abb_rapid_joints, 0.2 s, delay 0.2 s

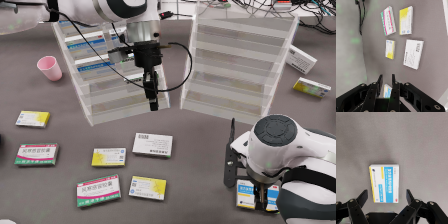R joints 13 -3 50 -161 1 147 -17, 150 -239 66, -6 -18 -98, 98 -18 -2, 88. L joints -38 31 -2 -88 -28 89 -125, 348 62 222, -65 -9 -76, 76 -1 -65, 26. Camera -23 2 799, 52 3 -86, 0 -100 -4
T_ROB_R: MoveAbsJ [13.4,-3.4,50.2,-160.5,1.2,147.5,-16.5], vmax, fine, tool0;
T_ROB_R: g_MoveTo 88.3;
T_ROB_L: MoveAbsJ [-38.1,31.4,-1.7,-87.6,-27.7,88.8,-124.6], vmax, fine, tool0;
T_ROB_L: g_MoveTo 26.1;

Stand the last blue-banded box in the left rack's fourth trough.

T_ROB_R: MoveAbsJ [15.3,-6.4,50.6,-164.6,4.4,150.6,-17.8], vmax, fine, tool0;
T_ROB_R: g_MoveTo 88.6;
T_ROB_L: g_MoveTo 25.8;
